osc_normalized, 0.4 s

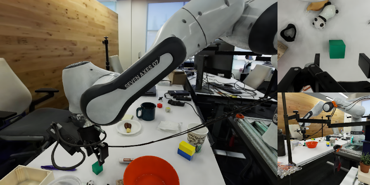R 699 247 68, -2 -7 -100, 93 -37 1, 65. Camera 446 580 460, 25 -91 -33, -96 -27 1

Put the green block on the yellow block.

[0.003, 0.000, -0.002, 0.000, 0.000, 0.000, -0.48]
